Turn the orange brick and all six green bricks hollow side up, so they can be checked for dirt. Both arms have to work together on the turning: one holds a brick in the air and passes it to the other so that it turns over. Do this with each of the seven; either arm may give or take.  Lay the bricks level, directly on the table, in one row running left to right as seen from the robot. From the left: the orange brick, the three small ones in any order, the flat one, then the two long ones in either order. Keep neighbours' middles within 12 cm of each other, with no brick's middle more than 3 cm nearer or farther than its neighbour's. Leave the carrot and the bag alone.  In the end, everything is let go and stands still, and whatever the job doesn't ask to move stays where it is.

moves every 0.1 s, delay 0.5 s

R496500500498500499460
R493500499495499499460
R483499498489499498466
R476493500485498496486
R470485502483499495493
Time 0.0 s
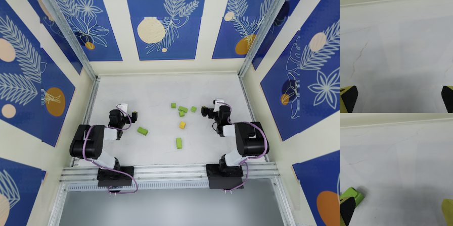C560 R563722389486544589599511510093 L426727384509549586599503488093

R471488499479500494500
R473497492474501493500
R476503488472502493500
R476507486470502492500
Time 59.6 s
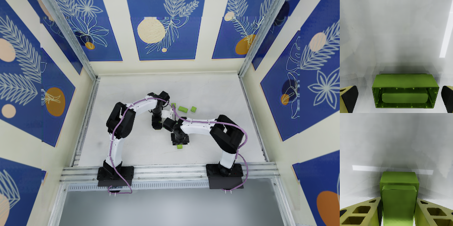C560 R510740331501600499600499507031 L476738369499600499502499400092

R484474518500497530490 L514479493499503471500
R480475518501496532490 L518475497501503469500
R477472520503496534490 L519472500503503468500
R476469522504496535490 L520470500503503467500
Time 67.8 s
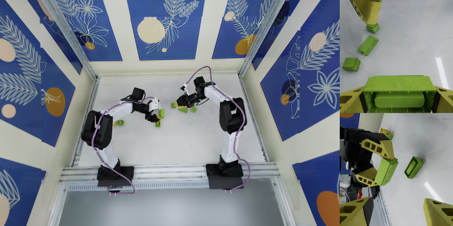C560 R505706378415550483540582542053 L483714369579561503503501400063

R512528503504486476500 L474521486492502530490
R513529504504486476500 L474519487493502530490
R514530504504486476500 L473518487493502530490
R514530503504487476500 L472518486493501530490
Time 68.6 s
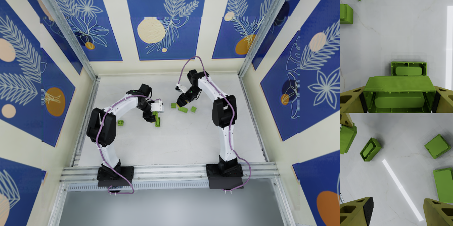C560 R511715386449584484554546571053 L473722371537593505503504400063

R513525503502491481500 L483503484493499514490
R512523502501492483500 L487501484493499510490
R511522502501493485500 L490500484492499507490
R510522502501493485500 L491500484492499505490
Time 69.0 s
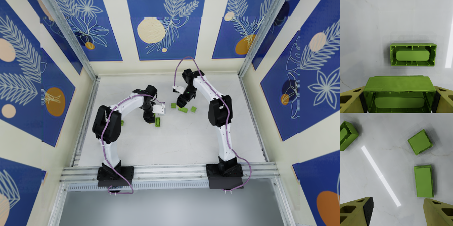C560 R514719390469594490552526581053 L468727372513599505501505400063

R507521501500494487500 L492500484492500505490
R506521502500495488500 L493500484492500504490
R505522503500495489500 L493500484492500504490
R504519502499496491500 L494500486493500503490
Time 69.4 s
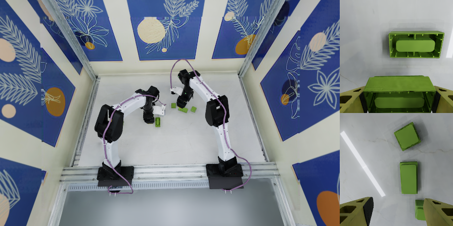C560 R516722392484599496547511587053 L465729372504600506501506400063

R502518502498498494500 L495500488494500502490
R501517501498499495500 L497500492496500501490
R500516501497499496500 L498500496
R499516501497499497500
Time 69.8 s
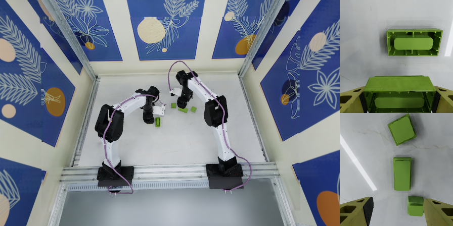C560 R518723393494600499543503590053 L464728371502600504502504400063

R499516500497499497500
R500514497497499497500
R500509497498499498500
R500503498
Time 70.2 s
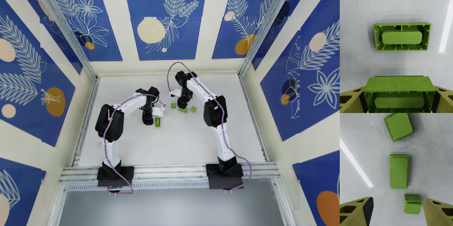C560 R519724393498600501542500591053 L463728368499600499502499400063

hold
hold
hold
hold
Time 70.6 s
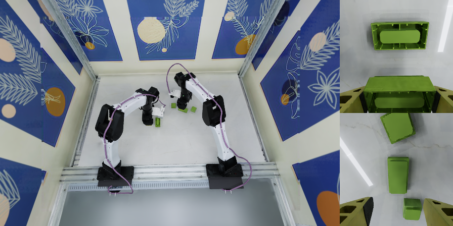C560 R519728394500600499541501591053 L463728368499600498502498400063

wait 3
R501504499 L503504499
R501508499 L505508499
R501516500 L504516499
R501523500 L504521500
R500522502 L503521499
R499520504 L503522498
R498516506 L503520499
R498514506 L503518500
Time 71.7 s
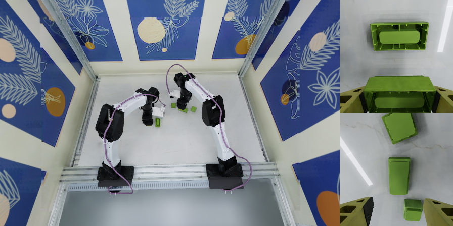C560 R519728393500600499540501592053 L463729367499600498502498400063

R498514505 L503517499
R499514504 L503516498
R499511504 L502513498
R499511504 L502511498
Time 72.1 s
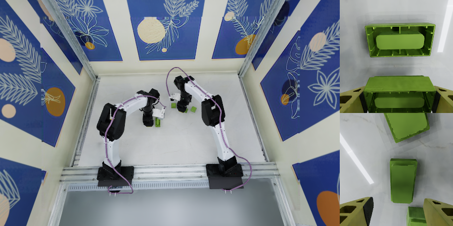C560 R519734392502600497540502592053 L463733368499600497502497400063

R499511504 L502509498
R500510503 L502508497
R500508502 L502508496
R500506502 L501508496
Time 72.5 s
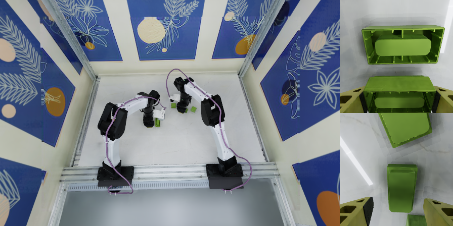C560 R519737393501600497540502592053 L463736368499600498502498400063

R500505502 L501506497
R500505502 L501503499
R500505502
R500503502
